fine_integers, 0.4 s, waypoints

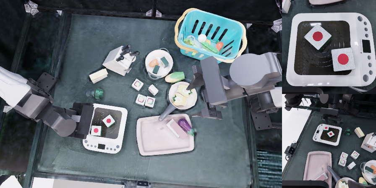R -60 -128 273, -13 73 -67, 99 16 -2, 74. L -104 245 26, -3 -52 -85, -99 11 -3, 74. Camera -188 14 791, 27 1 -96, 5 -100 0
-5964,-12764,27315,-15602,-18275,-6786,7398,-10433,24489,2575,17915,-20246,5380,7400

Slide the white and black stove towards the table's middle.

-5963,-12769,27295,-15605,-18280,-6781,7400,-11202,23082,3143,17594,-19965,5370,7400
